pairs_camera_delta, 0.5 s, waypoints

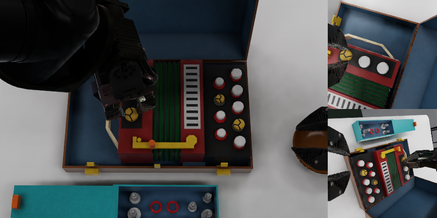R 208 46 738, -69 4 72, 30 -89 34, 30. L -55 6 817, 2 36 93, 95 -28 9, 22. Camera 861, -1 -36 -93

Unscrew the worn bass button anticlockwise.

R: position x=+0 y=+0 z=+0 rotation rx=+0.0 ry=+0.0 rz=-0.1 grip=-1 | L: position x=+0 y=+0 z=+0 rotation rx=-0.1 ry=-12.6 rz=-32.9 grip=-11
